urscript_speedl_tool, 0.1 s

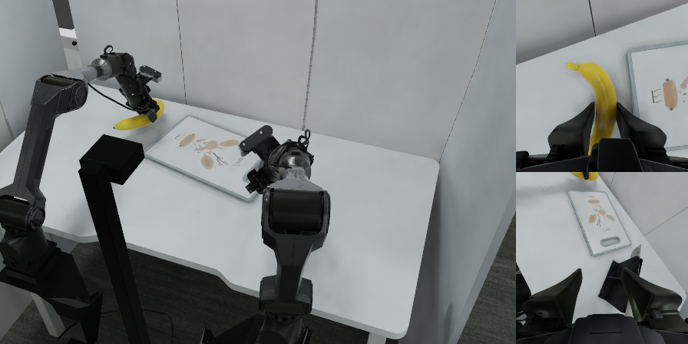R 19 849 933, -20 74 64, 77 -28 57, 64. L -326 980 1331, 20 95 23, 77 0 -64, 34. Camera 1029, 0 67 74, 100 0 0

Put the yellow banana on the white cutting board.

speedl(in_tool([-0.063, 0.044, -0.061, -0.09, -0.06, 0.29]), a=5) # right
rq_move(91) # right
speedl(in_tool([0.027, 0.135, -0.034, 0.00, 0.00, 0.00]), a=5) # left
rq_move(255) # left
